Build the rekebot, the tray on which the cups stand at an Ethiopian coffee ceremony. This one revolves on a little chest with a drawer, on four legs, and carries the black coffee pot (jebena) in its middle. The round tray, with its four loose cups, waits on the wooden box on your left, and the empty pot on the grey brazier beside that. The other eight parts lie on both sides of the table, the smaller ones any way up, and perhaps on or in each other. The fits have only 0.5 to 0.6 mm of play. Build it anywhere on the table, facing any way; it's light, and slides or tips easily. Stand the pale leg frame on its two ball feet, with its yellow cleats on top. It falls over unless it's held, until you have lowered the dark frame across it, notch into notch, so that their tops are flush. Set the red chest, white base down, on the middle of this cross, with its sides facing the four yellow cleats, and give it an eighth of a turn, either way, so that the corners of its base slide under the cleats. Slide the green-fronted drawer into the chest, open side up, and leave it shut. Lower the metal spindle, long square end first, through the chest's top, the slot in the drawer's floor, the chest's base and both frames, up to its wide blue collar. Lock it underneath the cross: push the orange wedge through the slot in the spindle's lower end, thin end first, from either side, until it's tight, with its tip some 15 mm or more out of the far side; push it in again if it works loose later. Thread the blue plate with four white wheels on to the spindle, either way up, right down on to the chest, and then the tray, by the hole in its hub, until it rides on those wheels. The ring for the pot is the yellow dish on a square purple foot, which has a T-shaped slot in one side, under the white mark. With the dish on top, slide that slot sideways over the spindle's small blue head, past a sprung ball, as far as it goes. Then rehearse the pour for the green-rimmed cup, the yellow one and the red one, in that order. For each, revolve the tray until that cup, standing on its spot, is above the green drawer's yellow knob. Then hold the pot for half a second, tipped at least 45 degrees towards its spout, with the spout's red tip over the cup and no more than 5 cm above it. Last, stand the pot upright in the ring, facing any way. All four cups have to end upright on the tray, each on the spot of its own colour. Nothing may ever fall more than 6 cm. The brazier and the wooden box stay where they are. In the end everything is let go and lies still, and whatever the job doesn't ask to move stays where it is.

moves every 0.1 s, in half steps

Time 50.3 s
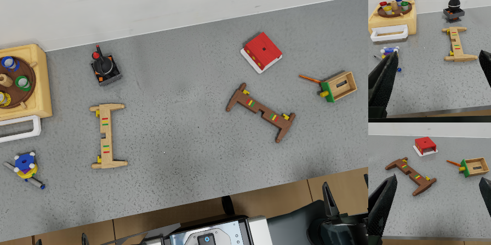C577 R594670259481514597598499520089 L434677226486511598599507513089

L499490506490500498500
L497482514480500496500
L493466537459500492500
L489456557443500489500
L487462585433502487500
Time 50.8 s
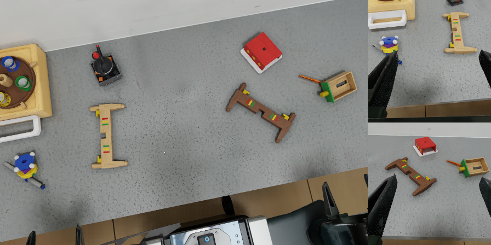C577 R594670259481514597598499520089 L432671233487538591599504513089

L486474601429502486500
L496510613424504483495
L507532622422504481495
L524566617420506482492
L533584611422506484495
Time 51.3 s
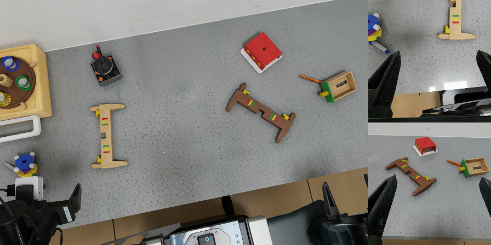C577 R594670259481514597598499520089 L433675256496582557599496511082

L545602594427504490492
L549610583432504495494
L548608575441506499489
L543602572451506500492
L534594576463506501486
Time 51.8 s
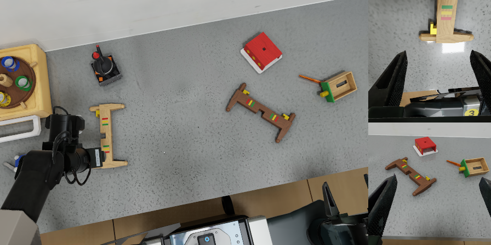C577 R594670259481514597598499520089 L442698275501599511599498512067

L527590581471506502490
L520568563481504502491
L516550542487502502500
L509526516492502500500
L506510509
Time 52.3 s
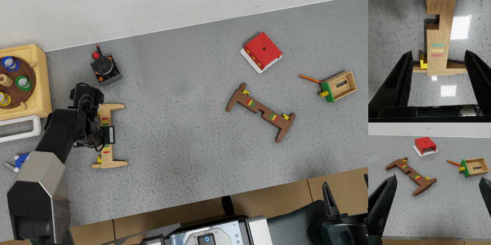C577 R594670259481514597598499520089 L445710286500600499599500511056

L504504501
L504502501
L504502499
L504502501
L504502501
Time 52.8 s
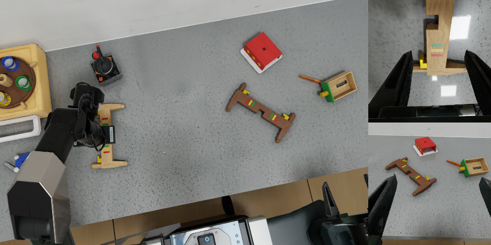C577 R594670259481514597598499520089 L445710286500600499599500511056

hold
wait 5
L498508498
L498518498500500498500
L497530495
L497534495
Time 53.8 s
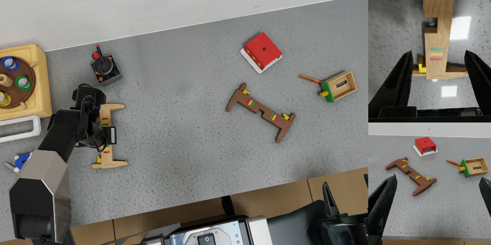C577 R594670259481514597598499520089 L445713286500600499599500510056

L497532495
L497528495
L496522497
L496520497
L496518499
